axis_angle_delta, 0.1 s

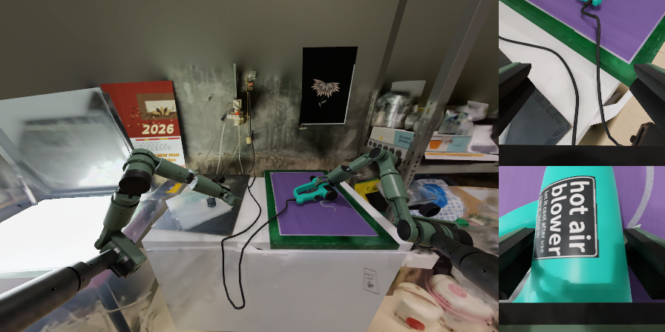R 896 -417 91, 54 33 -77, 15 -94 -30, 67. L 612 59 210, 45 -63 -63, -82 -58 0, 74. Base. Camera 92 0 555, 92 0 -39, 0 -100 0

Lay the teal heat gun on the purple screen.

right position: 0.0 -0.1 -0.3; gripper: 2.7
left position: 0.0 0.0 0.0; rotation: -0.13 -0.79 -0.60 0.1; gripper: 7.5
base: 0.0 0.0 0.0
